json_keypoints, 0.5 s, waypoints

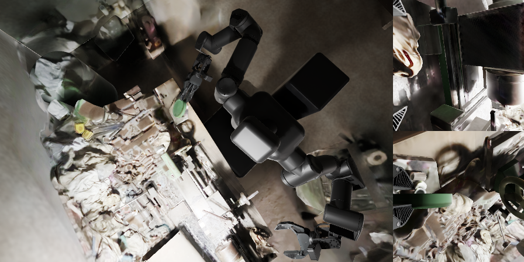R 111 -399 78, 87 28 -40, 49 -61 62, 21. L 264 428 230, 74 -33 -58, -39 -92 2, 108. Camera 282 -90 1292, -9 -10 -99, -74 67 0
{"right": {"points": [6.5, -432.7, 126.4, 100.9, -386.2, 65.2, 120.9, -411.3, 90.6]}, "left": {"points": [175.1, 467.6, 299.4, 239.5, 369.3, 230.9, 289.5, 487.1, 228.4]}}

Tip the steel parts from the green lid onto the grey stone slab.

{"right": {"points": [-5.5, -381.9, 134.0, 106.4, -370.0, 91.1, 112.0, -380.0, 107.5]}}
